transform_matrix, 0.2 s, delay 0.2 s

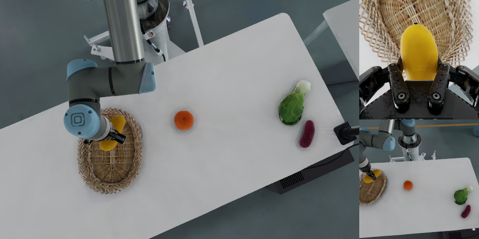R 557 -34 125, 0 0 -100, -38 -93 0, 58. Camera 633 205 1073, -15 -1 -99, -6 100 0
matrix: 0.927 -0.375 0.005 0.557 -0.375 -0.927 -0.001 -0.034 0.005 -0.001 -1.000 0.125; gripper: 0.058

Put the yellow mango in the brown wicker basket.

matrix: 0.927 -0.376 0.005 0.564 -0.376 -0.927 0.001 -0.046 0.004 -0.002 -1.000 0.105; gripper: 0.018
